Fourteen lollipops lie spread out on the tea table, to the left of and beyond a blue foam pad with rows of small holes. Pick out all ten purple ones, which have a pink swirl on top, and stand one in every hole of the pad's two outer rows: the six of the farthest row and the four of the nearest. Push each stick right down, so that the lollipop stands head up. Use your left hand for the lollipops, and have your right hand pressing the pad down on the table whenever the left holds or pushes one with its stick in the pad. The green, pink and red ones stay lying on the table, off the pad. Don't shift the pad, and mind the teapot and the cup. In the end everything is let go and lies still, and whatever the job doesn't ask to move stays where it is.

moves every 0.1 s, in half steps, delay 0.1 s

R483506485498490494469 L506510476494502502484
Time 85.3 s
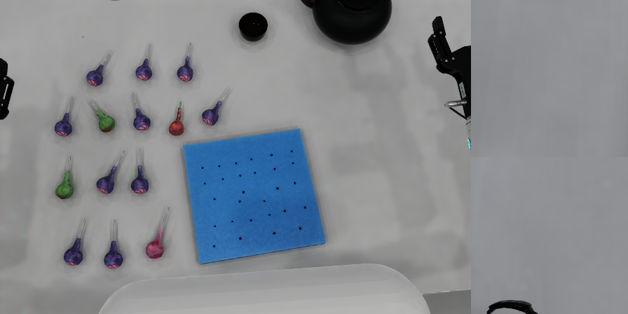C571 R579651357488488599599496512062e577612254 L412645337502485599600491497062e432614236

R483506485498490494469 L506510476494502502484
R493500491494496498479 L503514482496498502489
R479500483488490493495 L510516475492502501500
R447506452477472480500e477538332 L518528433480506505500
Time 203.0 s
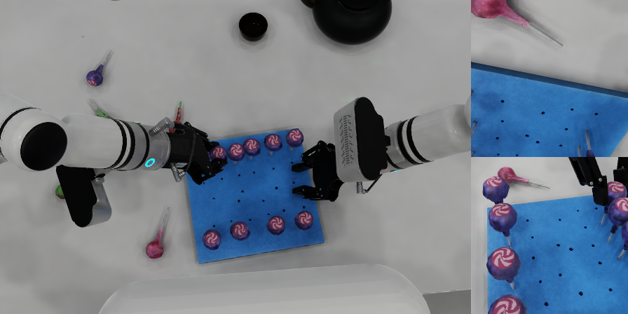C571 R523689307442581502502499600031e595598264 L493678314554582522461501592024e417598255

R506506496 L490486499500500500512
R506506494 L480472497
R506506494 L454462505510508505500
R506506496 L433460510519518509500
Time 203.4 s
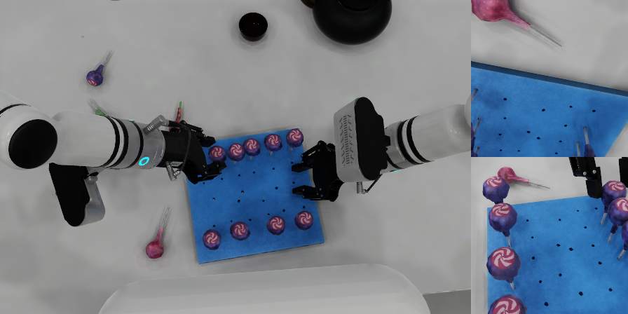C571 R523689307442581502502499600031e595598264 L491674314554582522463499593037e414596254

R506506496 L421468519537534520509
R506506494 L420478521550548529509
R506506494 L426488525556550534506
R506506496 L428494527556548536500e469492458
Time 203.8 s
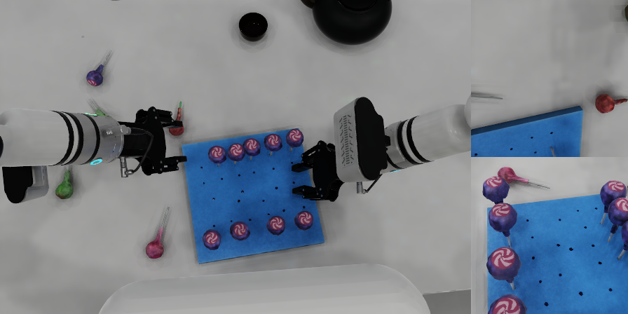C571 R523689307442581502502499600031e595598264 L477668317548582531494468595045e405591250

R506506496 L432498526554550540500e477498458
R506506494 L434500528551548541500
R506506494 L436504528551548543500
R506506496 L436506526549548547500
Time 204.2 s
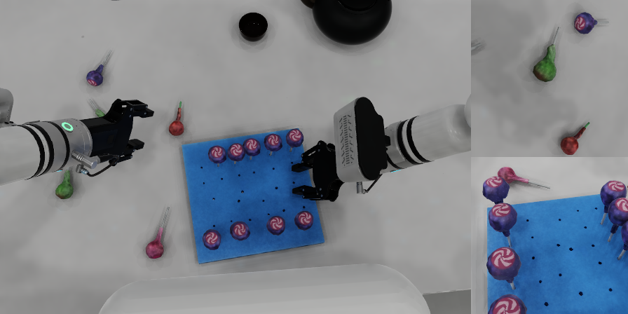C571 R523689307442581502502499600031e595598264 L464668323539580547540440569045e400589243

R506506496 L438508526545548551500
R506506494 L440508528543550553500e494502476
R506506494 L438512530541550555500e493498484
R506506496 L438518528535548552500
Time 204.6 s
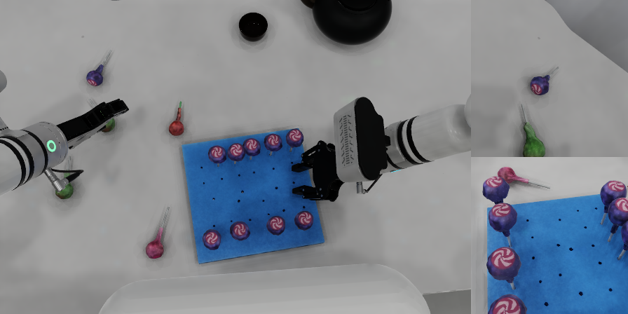C571 R523689307442581502502499600031e595598264 L451671329529575560581448527045e397588239

R506506496 L440520528532554556500
R506506496 L438518536530556556500
R506506494 L448524531523552548500
R506506494 L454524531519546541500
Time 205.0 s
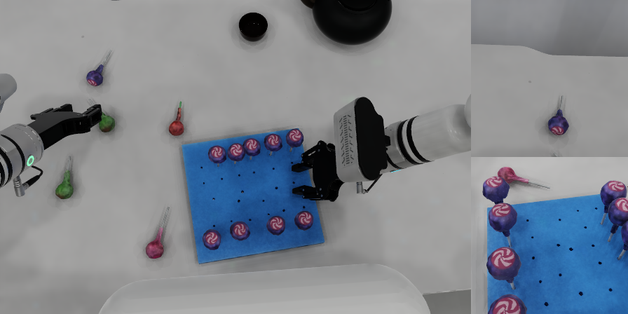C571 R523689307442581502502499600031e595598264 L438676334524572565597482484045e397585242

R506506496 L474522522512528525500e511504521
R506506496 L489522513505514510500
R506506494 L504514504
R506504494 L504502502
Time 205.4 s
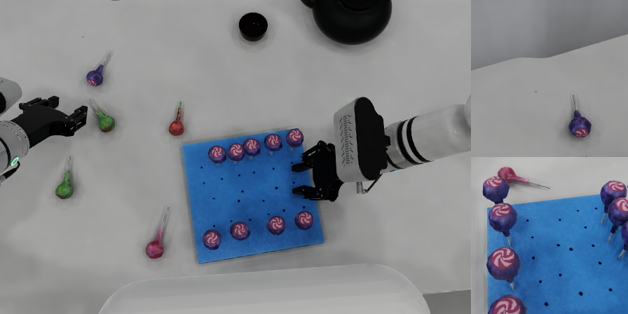C571 R523689307442581502502499600031e595598264 L432681337524571566594500466045e398585246

R506506496 L508498501
R506506496 L506498500
R506506496 L504498500
R506506496
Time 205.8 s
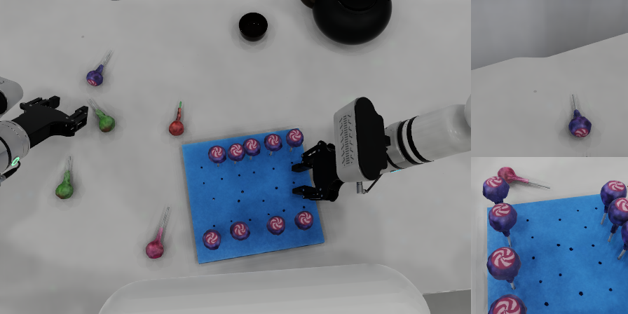C571 R523689307442581502502499600031e595598264 L432681338524571566594500465045e399585247

R506506496
R506506496
R506506496
R506506496
R506506496
R506506496 L506506524
R506506496 L515512547
R506506496 L530518568
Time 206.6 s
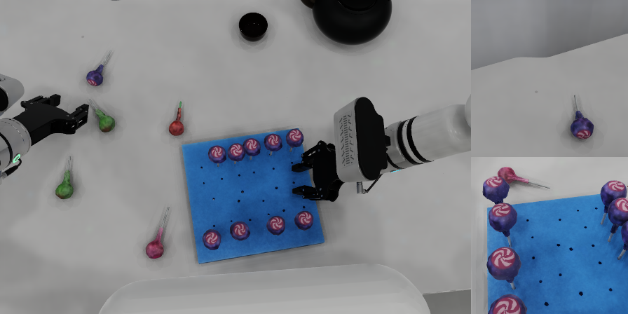C571 R523689307442581502502499600031e595598264 L432683340524571566594500466045e401586249

R506506496 L537524575
R506506496 L534524564
R506506496 L533520550
R506506496 L522518529502502498489
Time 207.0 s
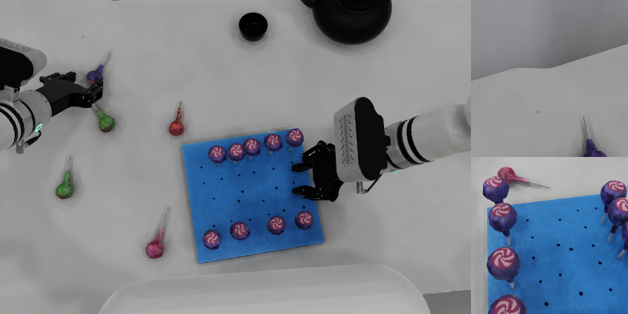C571 R523689307442581502502499600031e595598264 L436688354524571566594500466045e413589262

R506506496 L519512517502502498489
R506506496 L512508507500500500470
R506506496 L508502505500500500476
R506506496 L502500502500500500485
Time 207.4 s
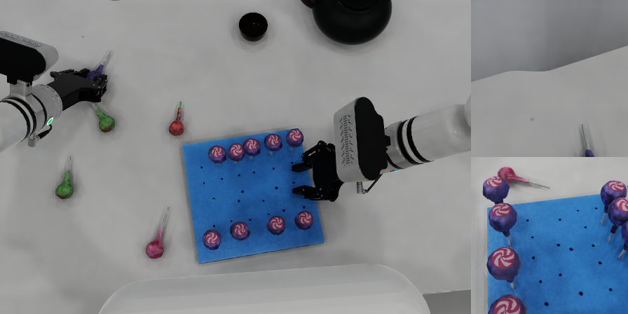C571 R523689307442581502502499600031e595598264 L439690356525571566594500466025e419591265

R506506496 L500498502500500500490
R506506496 L500498502500500502491
R506506496 L500500502500500502491
R506506496
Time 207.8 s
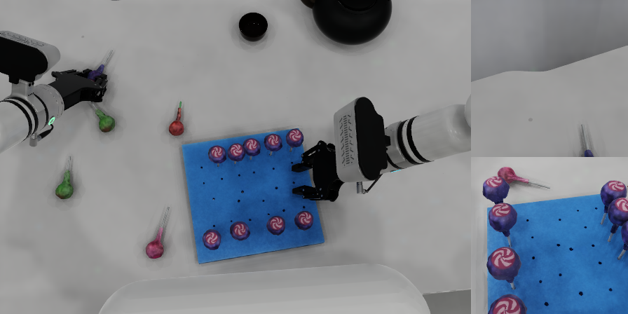C571 R523689307442581502502499600031e595598264 L439690356524571566594500466022e419591265

R506506496
R506506496
R506506496
R506506496
R506506496
R506506496
R506506496
R506506496 L503476492498498498490
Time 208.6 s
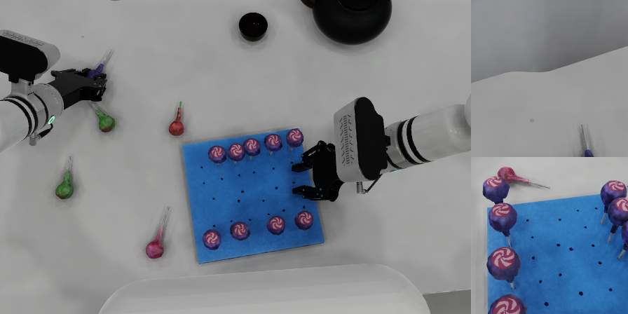C571 R523689307442581502502499600031e595598264 L439690356524571566594500466022e418590265

R506506496 L503452486
R506506496 L495442480489470489490
R506506496 L488448469477442480490
R506506496 L509454454472432470490
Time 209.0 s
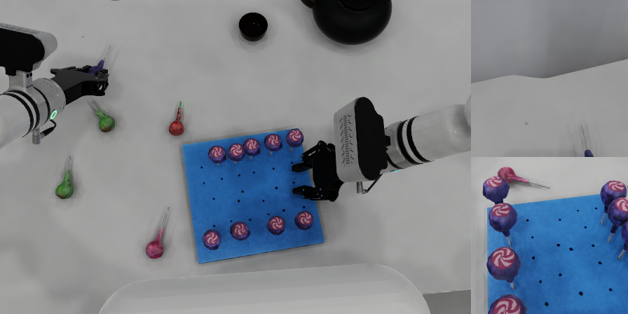C571 R523689307442581502502499600031e595598264 L442681353521573565597491479022e410585262

R506506496 L509460448470428468490
R506506496 L516468445468428466490
R506506496 L524472445468430464490e513532487
R506506496 L534478444471432460490e519540485
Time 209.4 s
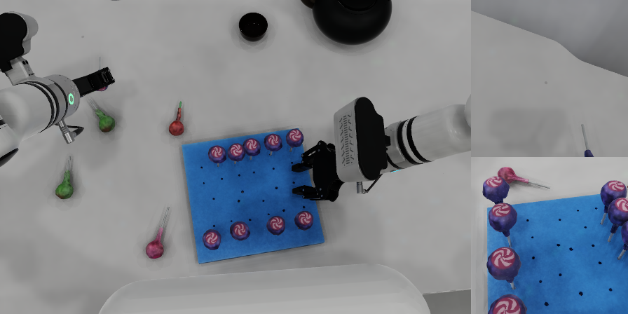C571 R523689307442581502502499600031e595598264 L446672343509582556589468533022e407585259

R506506496 L542484437469430456490
R506506496 L544486437469436454490
R506506496 L548482443471440452490
R506506496 L554488439467442448490
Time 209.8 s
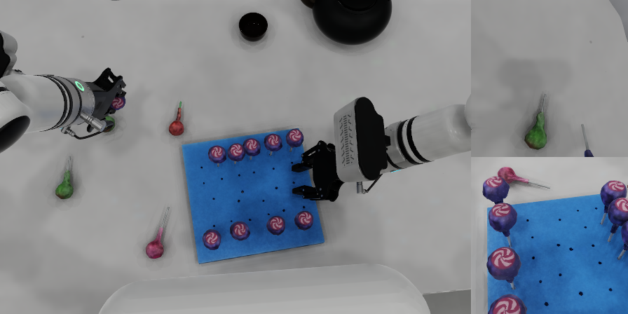C571 R523689307442581502502499600031e595598264 L455667332513590542548457576022e410591257

R506506494 L560490436465446446490e514540469
R506506494 L570496434462452443490e520542467
R506506496 L581502431458456443490
R506506496 L580510445459464451490
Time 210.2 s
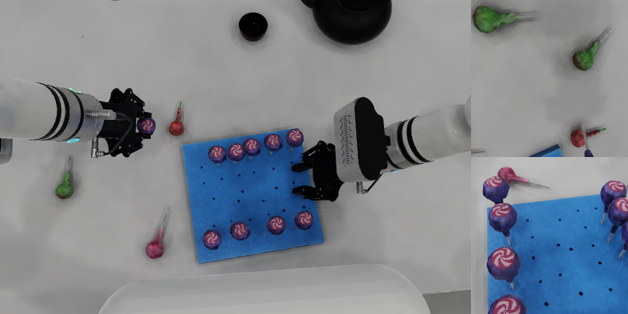C571 R523689307442581502502499600031e595598264 L469665320536589528500470595022e413597252

R506506496 L577516457463472457490
R506506496 L564524474474482472490
R506506496 L551528485483490483490
R506506496 L532524496493496491490
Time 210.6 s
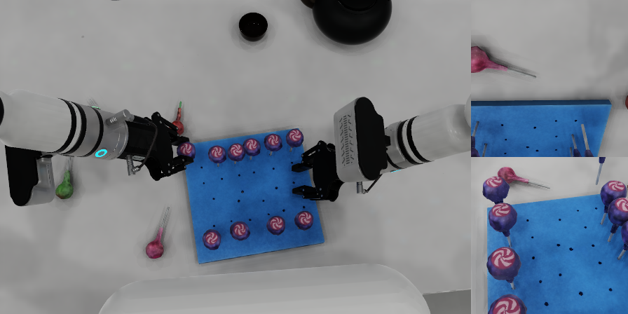C571 R523689307442581502502499600031e595598264 L483669312553583516478495598022e418602250

R506506494 L518522499
R506506494 L508516503
R506506496 L502512502
R506506496 L500506502
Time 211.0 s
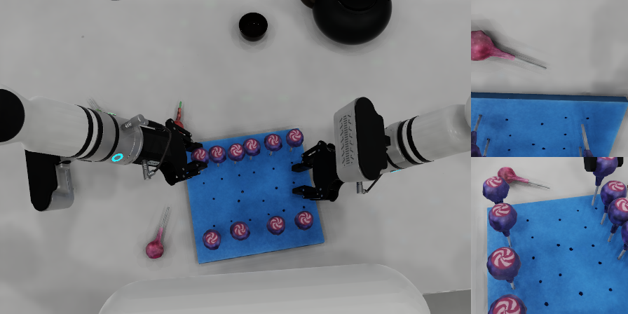C571 R523689307442581502502499600031e595598264 L486672312555582515477498597022e421604251

R506506496
R506506494
R506506494
R506506496
R506506496
R506506496
R506506496
R506506494 L498502504
R506506494 L495502508
R506506496 L497502510
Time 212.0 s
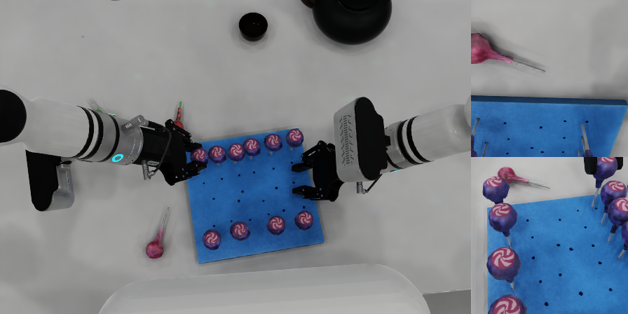C571 R523689307442581502502499600031e595598264 L486673312555582515477498597022e421604251

R506506496 L497500510
R506506496 L498500506
R506506494 L500500504
R506506494 L502500502
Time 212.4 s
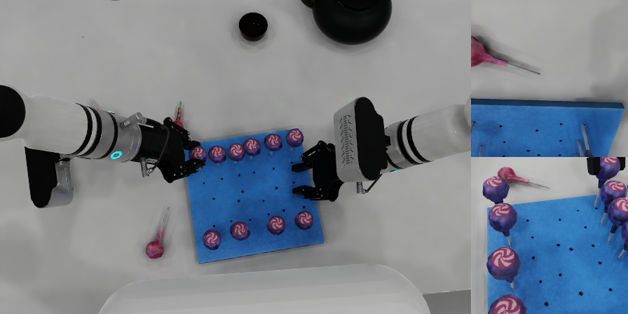C571 R523689307442581502502499600031e595598264 L485674313555582515477498597022e421603251

R506506496 L502500502
R506506496 L502502502
R506506496
R506506494 L502502500
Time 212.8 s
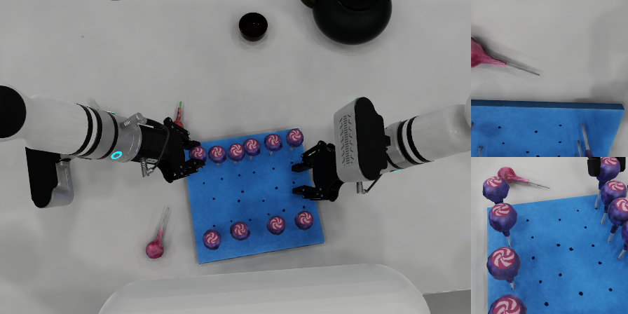C571 R523689307442581502502499600031e595598264 L485675313555582515477498597022e421603251

R506506494
R506506496 L500502500
R506506496 L500504500
R506506496 L500506500
